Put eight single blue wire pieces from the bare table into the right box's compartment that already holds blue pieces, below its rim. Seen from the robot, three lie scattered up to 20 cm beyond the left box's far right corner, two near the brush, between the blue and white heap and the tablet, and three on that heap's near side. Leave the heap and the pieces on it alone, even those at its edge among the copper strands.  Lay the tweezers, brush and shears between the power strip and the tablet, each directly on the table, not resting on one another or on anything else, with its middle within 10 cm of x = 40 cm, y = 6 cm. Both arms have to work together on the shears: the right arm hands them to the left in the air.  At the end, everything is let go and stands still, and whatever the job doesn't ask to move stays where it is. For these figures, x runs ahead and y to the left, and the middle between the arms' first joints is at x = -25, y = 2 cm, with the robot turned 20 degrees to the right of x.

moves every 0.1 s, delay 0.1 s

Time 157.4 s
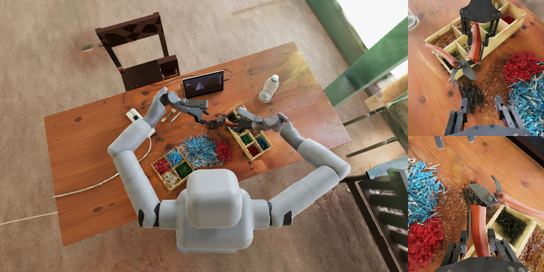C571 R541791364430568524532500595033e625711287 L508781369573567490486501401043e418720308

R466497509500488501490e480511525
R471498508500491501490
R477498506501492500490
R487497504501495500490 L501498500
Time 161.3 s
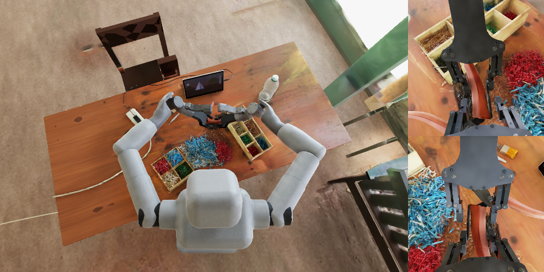C571 R519791367427568504506501600033e609715304 L514790367573567489485500401043e422721310

R499497501 L498503501
R498497501 L498502501
R498497501 L498502501
R499497501 L498502501
R499497501 L498502501
R498497501 L499502500
R498497501
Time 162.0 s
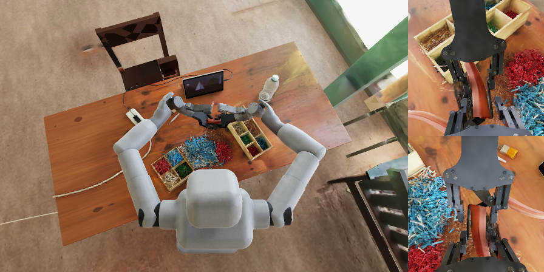C571 R519791367427568504506501600033e609715304 L513791368573567489485500401043e423722311

R499497501
R499497501
R498497501
R498497501
R499497501
R499497501 L499500500500500500460
R498497501 L499500500500500500460
R498497501 L500500500500500500470
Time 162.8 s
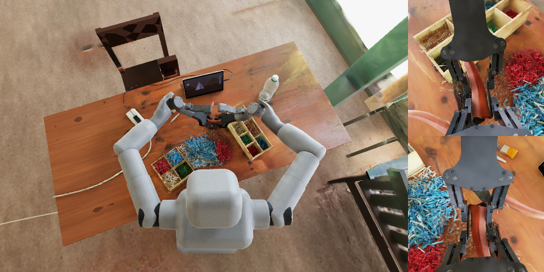C571 R519791367427568504506501600033e609715304 L513791367573567489485500401030e423722310

R499497501 L500500500500500500471
R499497501 L499500500500500500471
R498497501
R498497501
R499497501
R499497501
R498497501
R498497501
R499497501
R499497501
R499497501
R499497501
R499497501
R499497501
R499497501
R499497501501500501517
R499498501500500501517
R499498501500500500514
R501503499 L502498500
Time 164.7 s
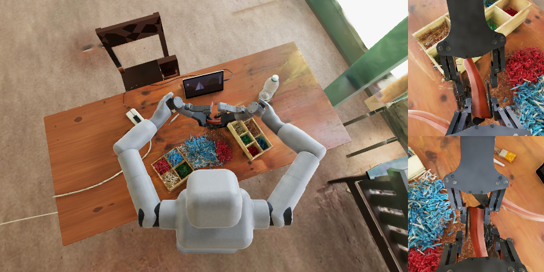C571 R518789368426567504505500600046e609715304 L512792367573568489485500401030e423722310

R501504498 L502497501
R501505498 L502498501
R501504498 L502498500
R501504498 L502498500
R501504499 L502498500
R506489499 L502498500
R511475498 L502498500
R508478500 L502498500
